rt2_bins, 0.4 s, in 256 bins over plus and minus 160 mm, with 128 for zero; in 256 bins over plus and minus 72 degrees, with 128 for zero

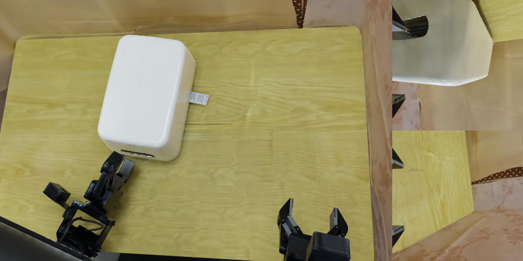R 249 -229 198, 81 13 -58, 15 -99 -1, 72. L 213 186 97, 99 -10 -5, 4 -3 100, 80. Camera 202 -126 871, 16 22 -96, 37 -92 -15

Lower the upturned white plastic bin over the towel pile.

0 128 128 128 128 128 128 83 110 129 158 128 128 128 61
